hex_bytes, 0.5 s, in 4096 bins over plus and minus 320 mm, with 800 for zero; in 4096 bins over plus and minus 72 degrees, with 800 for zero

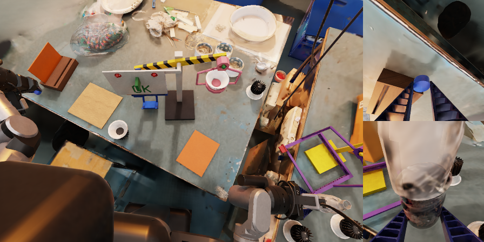R 465 706 -50, 94 34 -5, -5 0 -100, 49. L -659 712 409, -6 97 23, -97 0 -25, 29. Camera 762, 0 94 35, 100 0 0

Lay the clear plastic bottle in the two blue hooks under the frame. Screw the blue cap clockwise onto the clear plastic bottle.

74E59A5CCA9C8355C5A2D5638F269C6F04E0756D52
